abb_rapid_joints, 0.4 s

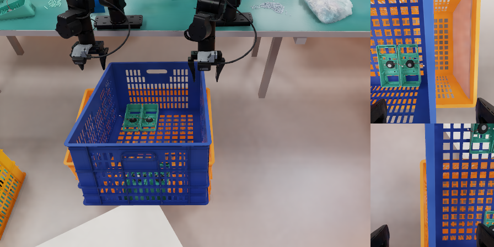R joints 157 100 46 -11 -10 -19, -345 -116 6, -46 1 -89, 2 100 0, 77. L joints 157 87 27 -15 -6 -20, -232 308 -26, -28 0 -96, 3 100 -1, 80. Camera -1089 -42 704, 62 0 -79, -2 -100 -2
T_ROB_R: MoveAbsJ [157.2,100.3,46.1,-10.5,-9.7,-19.3], vmax, fine, tool0;
T_ROB_R: g_MoveTo 76.5;
T_ROB_L: MoveAbsJ [157.2,87.2,27.2,-14.8,-6.5,-20.3], vmax, fine, tool0;
T_ROB_L: g_MoveTo 80.3;

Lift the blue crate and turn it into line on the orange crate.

T_ROB_R: MoveAbsJ [158.4,109.3,47.5,-3.0,-9.0,-18.3], vmax, fine, tool0;
T_ROB_R: g_MoveTo 75.6;
T_ROB_L: MoveAbsJ [159.2,99.0,24.8,1.2,-5.6,-19.2], vmax, fine, tool0;
T_ROB_L: g_MoveTo 79.3;
